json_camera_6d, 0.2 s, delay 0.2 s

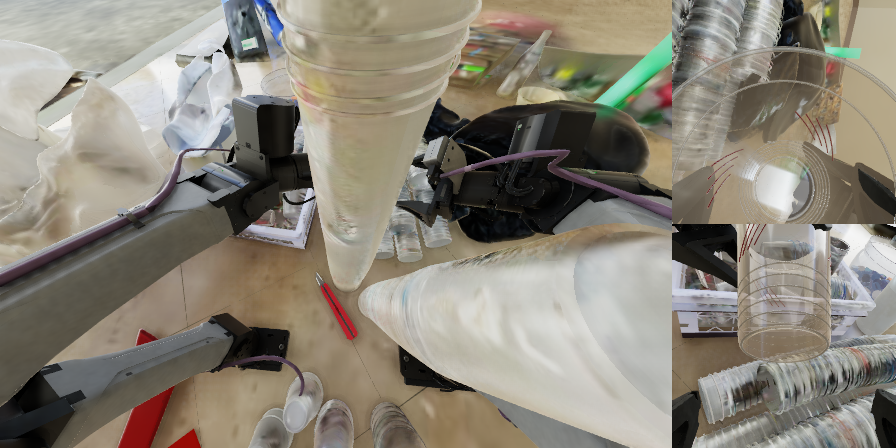R 145 -82 379, -76 -22 61, 38 -91 14, 90. L 41 -119 379, 81 -26 53, 25 -67 -70, 70. Camera 557, -4 -47 -88
{"right": {"position": [0.145, -0.082, 0.379], "rotation": [-0.524, -0.338, -0.782, 0.378, -0.915, 0.141], "gripper": 0.090}, "left": {"position": [0.041, -0.119, 0.379], "rotation": [-0.534, -0.699, 0.475, 0.247, -0.666, -0.703], "gripper": 0.070}}

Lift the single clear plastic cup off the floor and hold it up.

{"right": {"position": [0.142, -0.080, 0.377], "rotation": [-0.513, -0.343, -0.787, 0.373, -0.915, 0.155], "gripper": 0.090}, "left": {"position": [0.042, -0.121, 0.378], "rotation": [-0.532, -0.702, 0.473, 0.245, -0.662, -0.708], "gripper": 0.067}}
